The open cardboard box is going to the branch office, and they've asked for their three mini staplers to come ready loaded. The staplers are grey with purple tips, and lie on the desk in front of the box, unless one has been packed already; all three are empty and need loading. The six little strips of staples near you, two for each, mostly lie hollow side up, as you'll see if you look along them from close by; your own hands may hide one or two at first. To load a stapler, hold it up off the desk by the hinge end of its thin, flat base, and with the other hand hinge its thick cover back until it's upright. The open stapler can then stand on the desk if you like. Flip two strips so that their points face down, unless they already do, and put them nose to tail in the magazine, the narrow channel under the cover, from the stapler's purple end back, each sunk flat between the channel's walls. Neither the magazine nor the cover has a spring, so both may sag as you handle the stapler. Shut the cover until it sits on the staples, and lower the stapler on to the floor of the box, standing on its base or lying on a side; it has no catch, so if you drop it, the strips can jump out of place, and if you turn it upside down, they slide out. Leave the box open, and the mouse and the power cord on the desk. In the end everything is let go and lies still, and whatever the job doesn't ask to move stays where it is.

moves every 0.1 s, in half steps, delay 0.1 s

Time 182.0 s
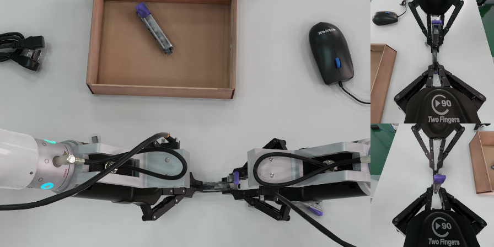C576 R516704279433574501501500600016e602608232 L505705277566575500500500400008e409606238

hold
hold
hold
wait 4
L501500498500502500507
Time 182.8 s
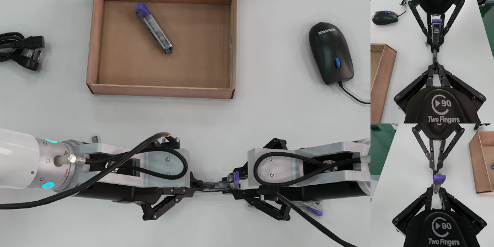C576 R516704279433574501501500600016e602608232 L506705278566575500500500400008e409606238

L501500498500502500507
L501500498500500500505
hold
hold
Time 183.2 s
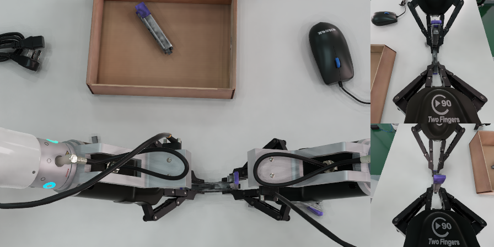C576 R516704279433574501501500600016e602608232 L506705277566575500500500400013e410606238

hold
hold
L487492501
L476482501
L453482505500500493517
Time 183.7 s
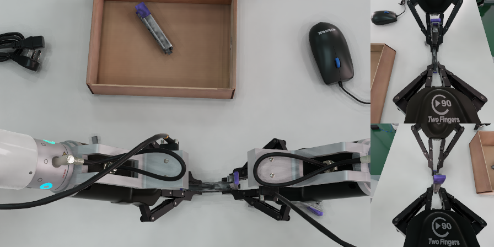C576 R516704279433574501501500600016e602608232 L504705277566575500500500400013e409606237

L438488507500500486517
L454502501496496492511
L487502494
L507494500
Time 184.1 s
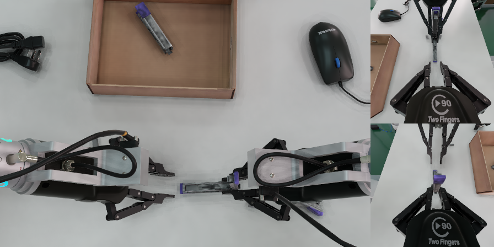C576 R516704279433574501501500600016e602608232 L495704278569572500500500400029e405608234

L506496502
L506496502
L506496502
L504496501
